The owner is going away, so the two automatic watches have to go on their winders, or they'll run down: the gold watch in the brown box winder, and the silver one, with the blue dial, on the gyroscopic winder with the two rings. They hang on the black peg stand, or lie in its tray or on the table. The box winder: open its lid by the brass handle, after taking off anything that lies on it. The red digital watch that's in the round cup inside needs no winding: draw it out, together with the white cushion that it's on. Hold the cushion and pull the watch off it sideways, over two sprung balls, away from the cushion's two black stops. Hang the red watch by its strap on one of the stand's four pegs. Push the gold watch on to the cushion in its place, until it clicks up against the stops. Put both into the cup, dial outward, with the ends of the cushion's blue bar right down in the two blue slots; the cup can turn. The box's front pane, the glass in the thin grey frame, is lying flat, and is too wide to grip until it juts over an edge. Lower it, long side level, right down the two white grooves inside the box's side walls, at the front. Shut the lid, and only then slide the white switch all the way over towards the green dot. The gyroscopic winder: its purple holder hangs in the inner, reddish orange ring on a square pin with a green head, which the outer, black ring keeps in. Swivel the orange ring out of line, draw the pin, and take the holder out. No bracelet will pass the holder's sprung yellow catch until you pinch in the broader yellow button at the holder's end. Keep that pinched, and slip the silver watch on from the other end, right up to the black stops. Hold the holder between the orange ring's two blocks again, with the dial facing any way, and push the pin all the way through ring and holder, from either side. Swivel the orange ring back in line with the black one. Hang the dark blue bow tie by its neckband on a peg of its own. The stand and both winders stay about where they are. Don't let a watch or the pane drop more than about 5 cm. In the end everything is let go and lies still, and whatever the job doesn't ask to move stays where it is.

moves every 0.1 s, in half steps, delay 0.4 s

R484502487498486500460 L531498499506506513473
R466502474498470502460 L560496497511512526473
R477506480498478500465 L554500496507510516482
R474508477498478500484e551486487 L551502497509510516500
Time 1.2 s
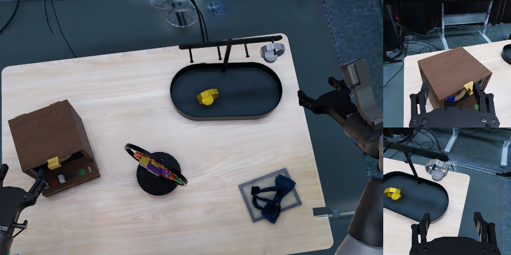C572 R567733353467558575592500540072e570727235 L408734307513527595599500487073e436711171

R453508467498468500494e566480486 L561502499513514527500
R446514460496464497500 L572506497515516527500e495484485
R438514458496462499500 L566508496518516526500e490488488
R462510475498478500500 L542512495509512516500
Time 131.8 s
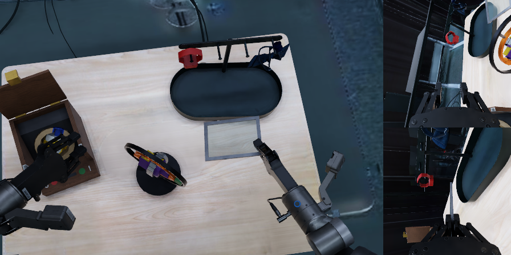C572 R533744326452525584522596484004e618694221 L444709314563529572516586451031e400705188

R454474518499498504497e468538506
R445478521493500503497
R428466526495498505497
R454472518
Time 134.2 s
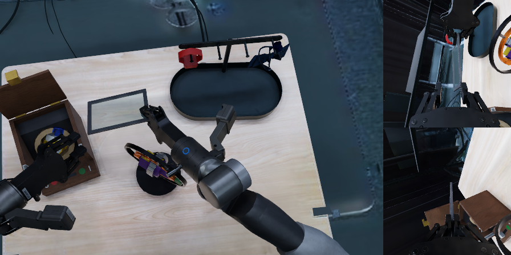C572 R471721336440543567516589457004e571725249 L444709314563529572516586451031e400705188

R477488494498498502497
R481490494498496502497
R484490497
R486492497
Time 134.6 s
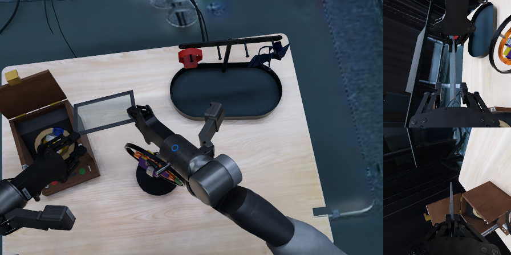C572 R464718334437545563515587453004e566725252 L444709314563529572516586451031e400705188

R486492497498498500497
R486492497e498492522
R486490497e502492525
R490494498
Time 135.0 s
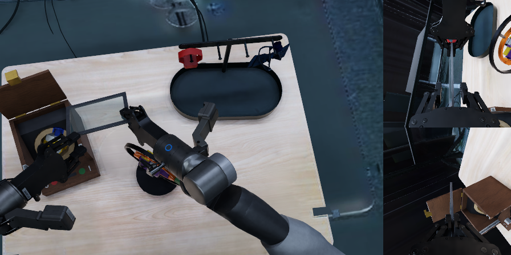C572 R461717333436546562516586452004e563725254 L444709314563529572516586451031e400705188

R494496499
R498498502
hold
hold
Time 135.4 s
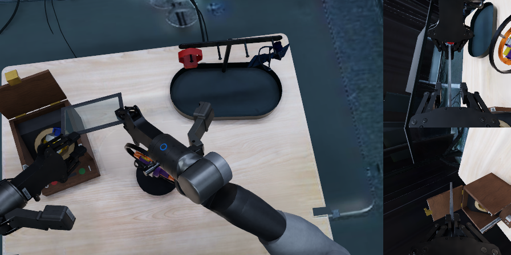C572 R459716332435547560516586451004e562724257 L444709314563529572516586451031e400705188

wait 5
L517506517502500502500
L531510532504502503500
L528504527
L520504524
L520506524
L520504522
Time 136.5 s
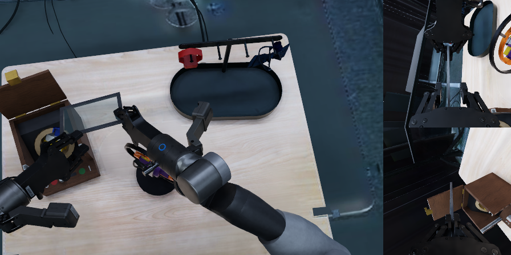C572 R458716332435546561516586451004e562724257 L445710315563530572516586451031e400706189

L515502517
L512502514
L508502512
L508502512
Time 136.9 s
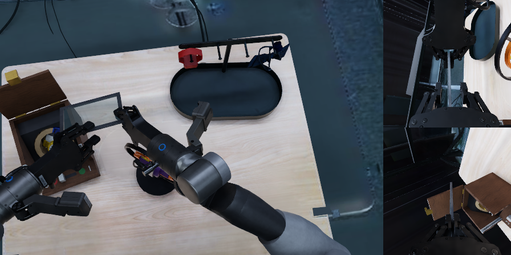C572 R458716332435546561516586451004e562724257 L450712321563529572515586452031e399708195

L508502512
L510500512
L508500510
L505498507
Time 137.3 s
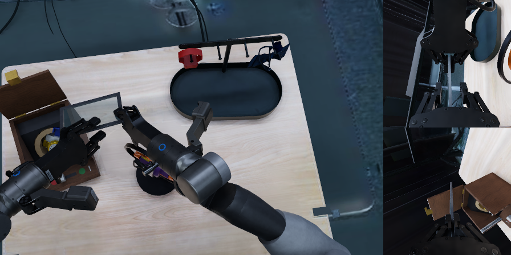C572 R458716332435546561516586452004e562724257 L453712323564529572514587452031e400710198

L501498504
L500498502500500500470
L500498502500500500470
L500498502500500500482
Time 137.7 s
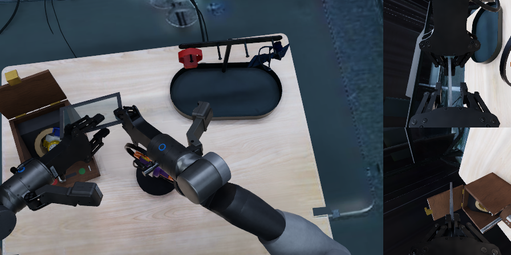C572 R458716332435546561516586452004e562724257 L454713325564529572515587452031e400710200

hold
hold
hold
hold
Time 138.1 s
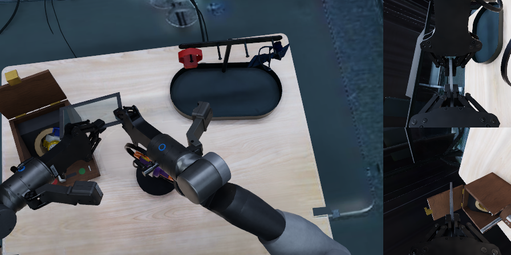C572 R458716332435546561516586452004e562724257 L454713326564529572515587452004e400711201

hold
hold
hold
R500500500498500502523
R500500500498500502523
R502500500500500500518
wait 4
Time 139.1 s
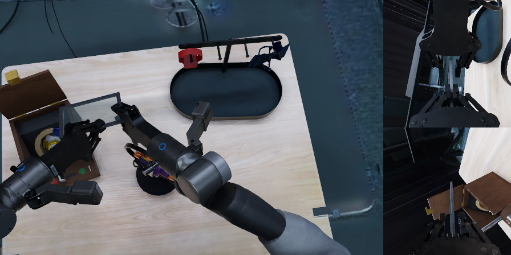C572 R458716332435546560516586451022e562724257 L454713326563529572514586452004e400711201

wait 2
R521496498
R542490495
R550486495 L477504482491500494498
R548486492 L454506463481498491498
R546486492 L441514457479498492498
R553484489 L439510456475498491498
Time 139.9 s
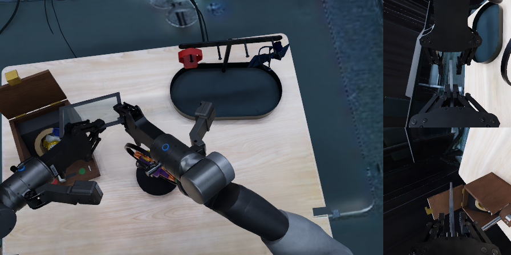C572 R459715332435546560516586451025e564724257 L454713326563529572515586452004e400711201

R561480487 L435508458471498491498
R551484489 L448504470479496494498
R525490496 L452502475477496494498
R504498499 L448498472469498490498
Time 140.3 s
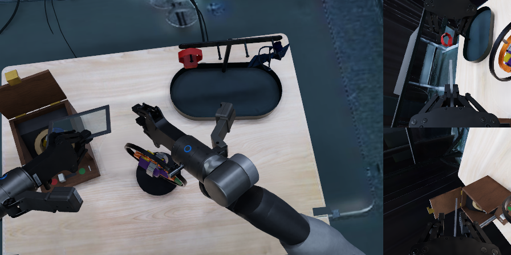C572 R471712330435546560516586451025e572724254 L447713319566533568521579442004e397706196

L446498482465496492498
L453498489465496494498e451440513
Re511494508 L464498497467496494498e443428522
Re512494510 L467508502465496494498
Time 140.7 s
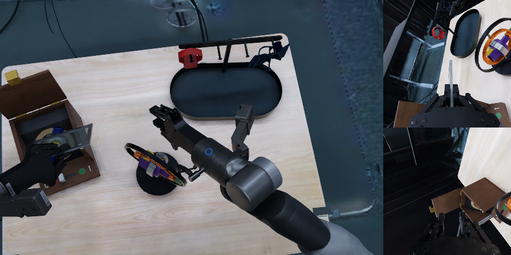C572 R478710328435546560516586451025e578723252 L438713313568539563526567431004e395702192

L476514508463498491498
L479514516465498492498
L482516521467498494498e453406557
L486518520470500495498e459398558
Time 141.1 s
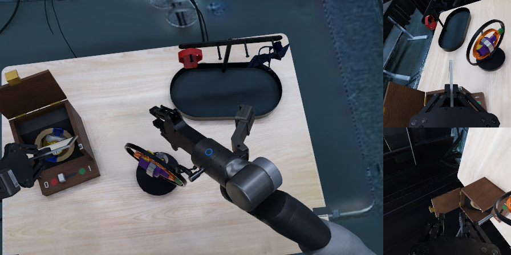C572 R478710328435546560516586451025e579723252 L429712310569550552532544416004e385690197

L485520514478500498497
L490514512484498497498
Re511494508 L496506511487500496498
Re510492510 L500504512489500496498e502516525
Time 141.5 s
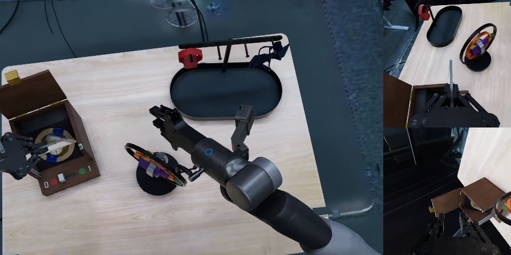C572 R478710328435546560516586451025e580722253 L426715313573555540536519409004e377678206

L500502512491500496498e502510523
L496506509491500496498
L498506510491500496498
L501504508492500497498
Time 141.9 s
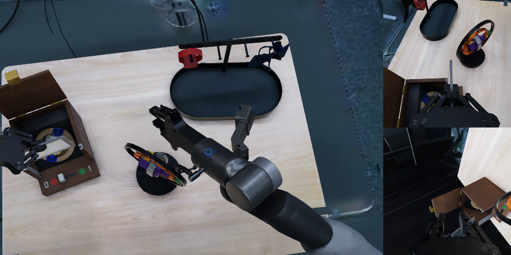C572 R478710328435546560516586451025e580722254 L425718315574558533536507407004e375674213

L501500504e499494508
Le496486501
L496502499
hold
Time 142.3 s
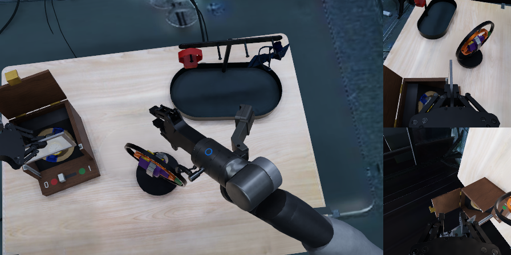C572 R478710328435546560516586451025e581721254 L424719317575559530536501407004e376677217

hold
hold
hold
L500506500
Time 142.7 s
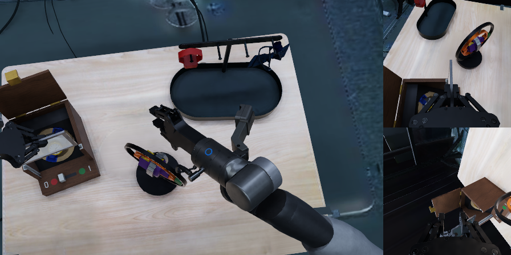C572 R478710328435546560516586451025e581721254 L424719317576559529536499407004e375676218

L500512502500500502498
L502510502
L502508502e498488502
L502512502e496488501
L498510502
L500510502
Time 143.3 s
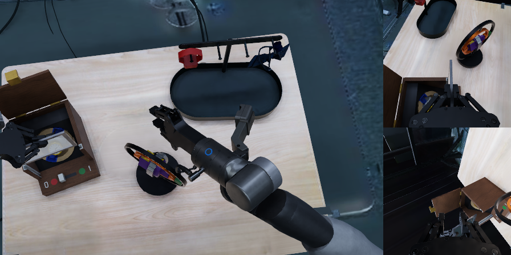C572 R478710328435546560516586451025e581721254 L424720318575559529536499407004e375677219

L500512502502500502498
L500510502
L502512498
L502514498e498492502
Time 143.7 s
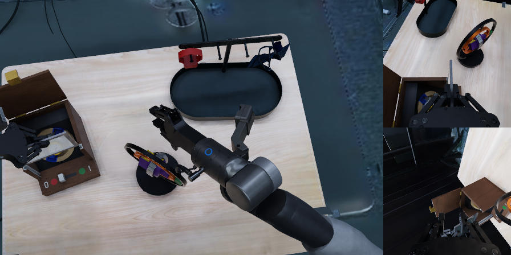C572 R478710328435546560516586451025e581721254 L425722318575560529536499407004e375676219

L500516498e497490504
L498514500
L498514500
L498516500
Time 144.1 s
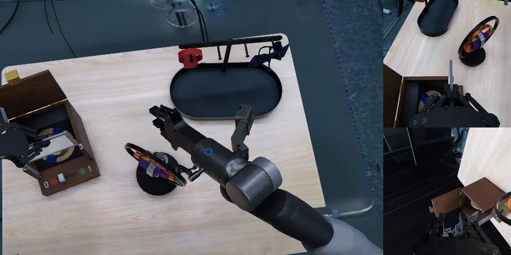C572 R478710328435546560516586451025e581721254 L425724318575560529536501407004e375676219

L498520500
L498526498
L500500500500500500497
L500500500
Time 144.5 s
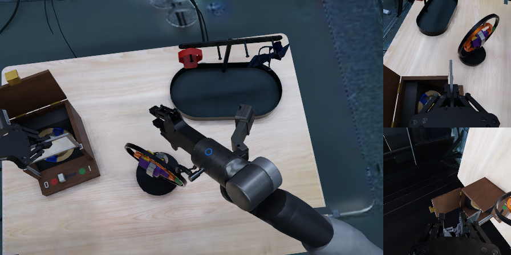C572 R478710328435546560516586451025e581721254 L425726319575560529536501407004e375675220

hold
hold
hold
hold
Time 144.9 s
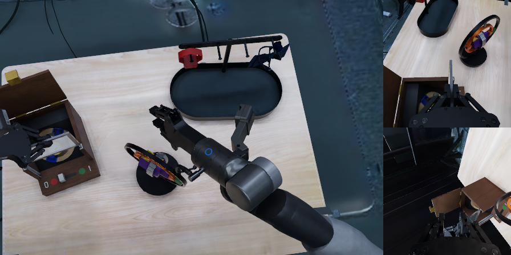C572 R478710328435546560516586451025e581721254 L425726319575559530536502407004e375676220

L501502496
L499502494498500498498
L499500494
L497500493
L499500494
L499500496
hold
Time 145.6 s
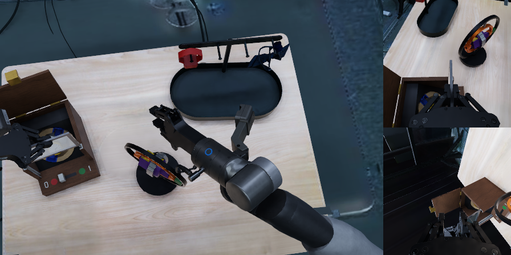C572 R478710328435546560516586451025e581721254 L425726319575559530536501407004e375675220

hold
hold
L500504498498500498498
L500508498497500495498
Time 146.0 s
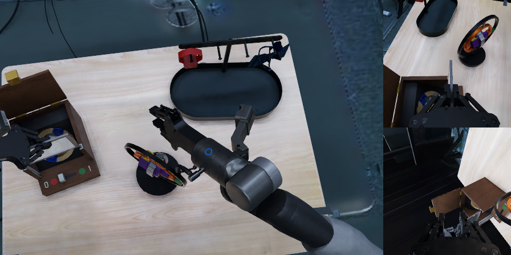C572 R478710328435546560516586451025e581721254 L425726318576558529536501407004e375675219

L500514498
L500518498
L501522496
L499526496
L496528497
L500500500500500500498
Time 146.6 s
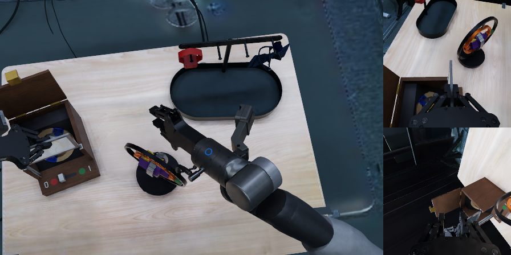C572 R478710328435546560516586451025e581721254 L425726318577557529536500407004e375676220

L500500500
hold
hold
hold
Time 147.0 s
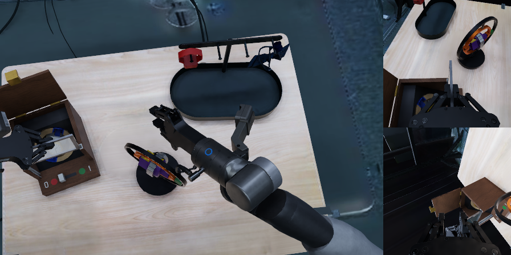C572 R478710328435546560516586451025e581721254 L426727318578556529535500406004e375677220

L500498500501500496498
L500494500503498492498
L498494498504498491498
L496494497503498492498
L496490499503498492498
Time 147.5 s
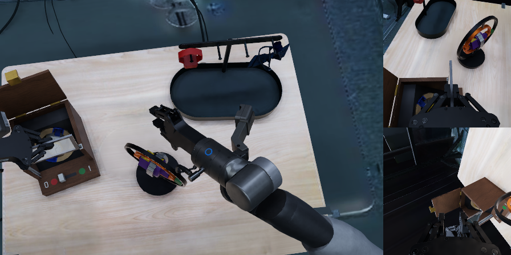C572 R478710328435546560516586451025e581721254 L425727318578556529535500406004e375677220

L496488499504498491498
L496492501501498494498
L496498501e498488502
L498496502e498488502
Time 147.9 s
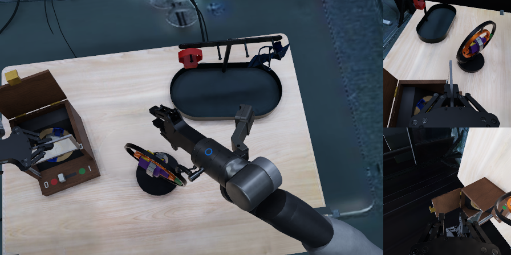C572 R478710328435546560516586451025e581721254 L426726318580551531536500407004e375677219

L498496502
L498496502
L498496502
L498496502
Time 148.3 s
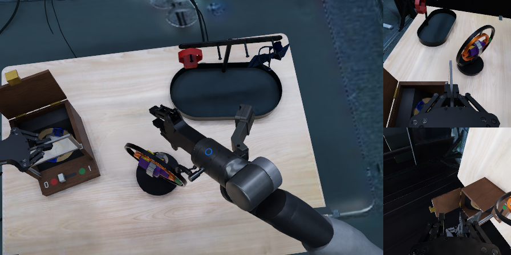C572 R478710328435546560516586451025e581721254 L425726318582548532537499407004e375676219

L498496502
L498496502
L500496502
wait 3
L500498502
L499498504
L497504504
L500510502
L500512500
L500512500
L500516500
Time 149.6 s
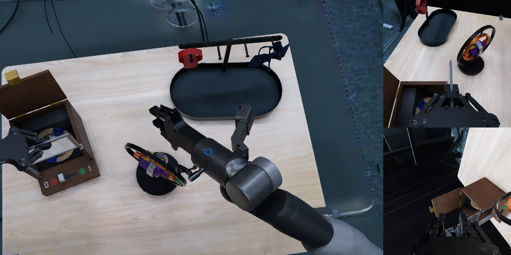C572 R478710328435546560516586451025e581721254 L425725318582548532537499407004e375675219

L500520500
L500520500e499496504
L500516502e499494504
L500514502
